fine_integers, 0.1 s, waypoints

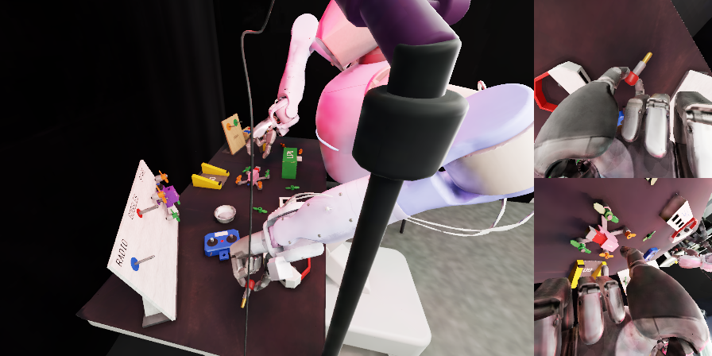R 404 -74 116, 4 35 -94, -99 16 2, 42, tips -55 -63 201, -51 -114 201, -28 -74 101, -8 -76 93, 11 -84 84. L 326 495 58, 9 42 -90, 98 -19 1, 20, tips -46 81 193, -45 110 193, -28 79 96, -7 80 91, 13 87 82. Camera 236 816 597, 12 -82 -55, -99 -15 0
40448,-7373,11575,-18434,21818,3515,4235,-5470,-6269,20053,-5078,-11428,20120,-2815,-7450,10089,-842,-7605,9284,1126,-8390,8368,32574,49546,5823,-21748,-17985,-5063,2012,-4553,8103,19315,-4510,10991,19283,-2767,7877,9630,-684,8017,9073,1251,8659,8218

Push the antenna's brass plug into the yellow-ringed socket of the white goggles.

39609,-8664,11857,-18648,21622,3504,4434,-5447,-6321,20045,-5052,-11363,20105,-2813,-7448,10091,-843,-7606,9283,1127,-8390,8368,32516,49242,6251,-21864,-18411,-4653,1237,-4556,8096,19319,-4510,10992,19283,-2767,7877,9629,-684,8017,9073,1251,8660,8217
